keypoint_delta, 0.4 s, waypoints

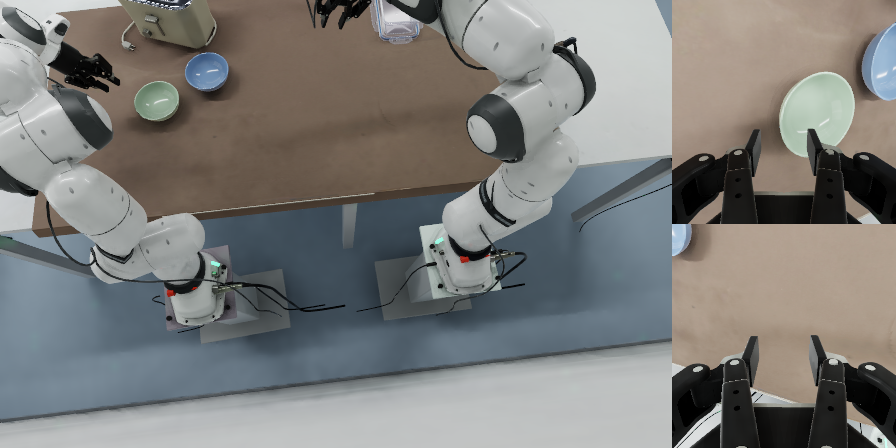R -21 838 786, -33 94 -6, 93 34 17, 44. L -665 1009 735, 41 91 5, 90 -41 16, 44. Camera 1137, -1 96 29, 100 1 0

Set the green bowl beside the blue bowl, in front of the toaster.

R500500500496498499504502501 L497479490493507497491501495
